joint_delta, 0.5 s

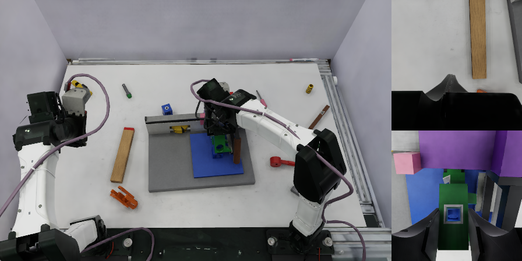R joints 40 105 88 -50 14 30, 329 -64 131, 46 6 -89, 11 -99 -1, 34. L joints 13 64 64 -53 14 19, 267 340 206, 62 -9 -78, -17 -98 -2, 0. Camera -168 9 954, 52 0 -86, -1 -100 0

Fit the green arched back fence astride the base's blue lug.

R542421346651585520466
